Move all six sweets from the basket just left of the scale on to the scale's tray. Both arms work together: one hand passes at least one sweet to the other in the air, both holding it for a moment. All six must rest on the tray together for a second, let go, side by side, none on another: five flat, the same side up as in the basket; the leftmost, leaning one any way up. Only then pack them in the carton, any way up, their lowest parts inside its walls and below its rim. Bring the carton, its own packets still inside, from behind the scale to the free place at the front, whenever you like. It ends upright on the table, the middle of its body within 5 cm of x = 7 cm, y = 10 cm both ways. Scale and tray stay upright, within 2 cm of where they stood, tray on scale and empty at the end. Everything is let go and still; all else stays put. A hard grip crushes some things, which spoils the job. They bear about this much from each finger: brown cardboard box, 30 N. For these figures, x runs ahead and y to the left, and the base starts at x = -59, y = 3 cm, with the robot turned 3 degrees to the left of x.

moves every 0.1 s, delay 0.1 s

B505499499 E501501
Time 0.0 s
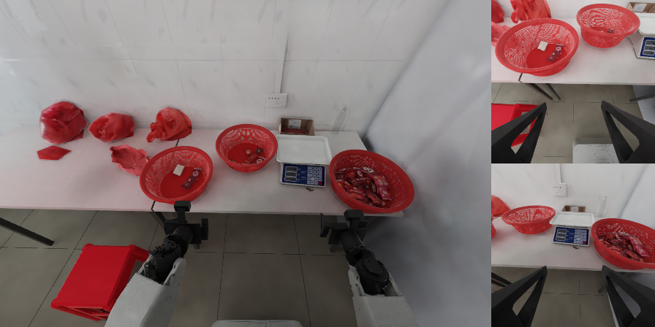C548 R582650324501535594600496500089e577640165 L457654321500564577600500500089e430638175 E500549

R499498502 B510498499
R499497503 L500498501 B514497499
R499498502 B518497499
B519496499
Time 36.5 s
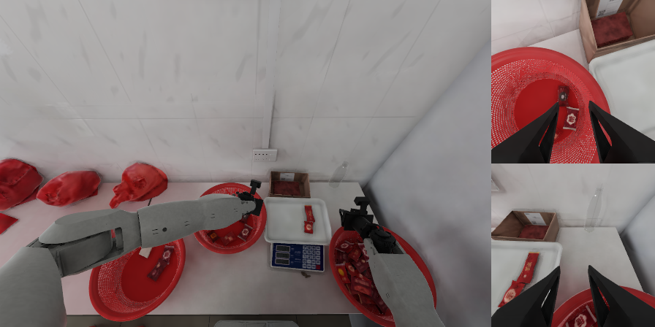C549 R606687347500557582600500500045e597650194 L505697357516589544594500466048e408611283 E500549

L483535501497502502500
L492521502e505514491
L498517501e507516491
L501522497498501500500
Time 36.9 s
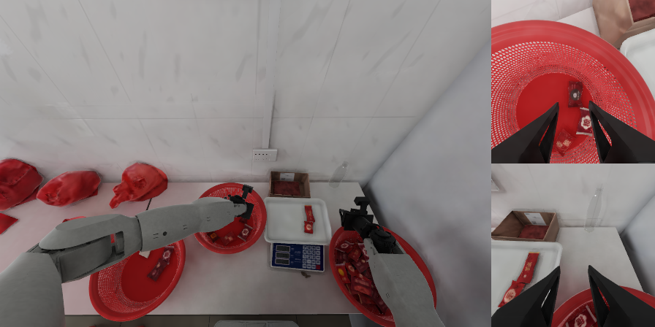C549 R606687347500557582600500500045e597650194 L497707358514590541593501464048e408613280 E500549

L499525495497502501500
L499519498
L500513500e506510495
L502511500e506511494
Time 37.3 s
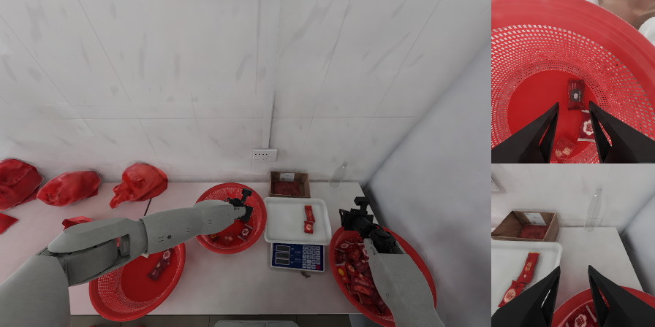C549 R606687347500557582600500500045e597650194 L496714358514591539593501463048e410616279 E500549

L504512496
L504512495
L503510497
L503510499
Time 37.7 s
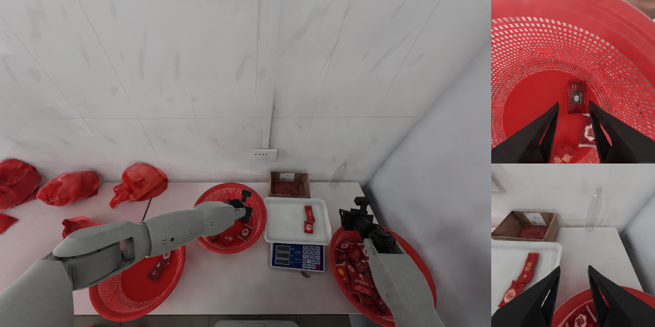C549 R606687347500557582600500500045e597650194 L496717358515591538593501463048e412619278 E500549

L502508499
L504505498
L504503498
L503502498
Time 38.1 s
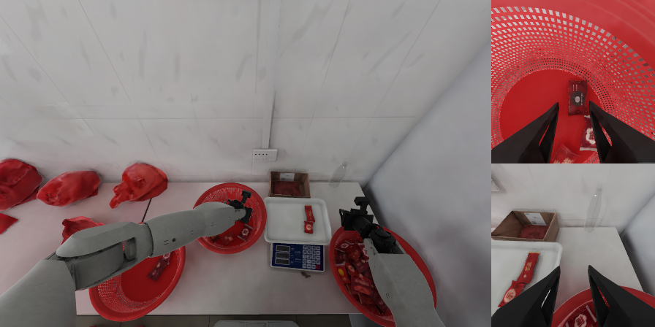C549 R606687347500557582600500500045e597650194 L496719358514591538593501463048e413619278 E500549

L503502498
L503502499
L502502499
L502502499
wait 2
